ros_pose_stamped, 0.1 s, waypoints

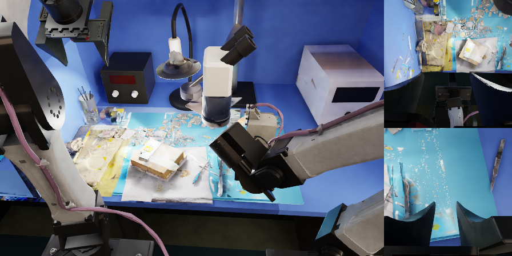R 225 -100 44, 85 -14 -51, -13 -99 5, 38. L 274 276 308, 50 0 -87, 2 -100 1, 87. Camera -241 -1 548, 77 8 -63, 8 -100 -3
right_pose: {position: {x: 0.2254, y: -0.1004, z: 0.0435}, orientation: {x: 0.868, y: -0.046, z: 0.491, w: 0.054}}
right_gripper: {position: 0.0383}
left_pose: {position: {x: 0.2738, y: 0.2765, z: 0.3085}, orientation: {x: 0.966, y: 0.012, z: 0.257, w: 0.002}}
left_gripper: {position: 0.0870}

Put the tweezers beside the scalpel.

right_pose: {position: {x: 0.2207, y: -0.0725, z: 0.0545}, orientation: {x: 0.861, y: -0.053, z: 0.505, w: 0.032}}
right_gripper: {position: 0.0377}
left_pose: {position: {x: 0.2738, y: 0.2765, z: 0.3086}, orientation: {x: 0.966, y: 0.012, z: 0.257, w: 0.002}}
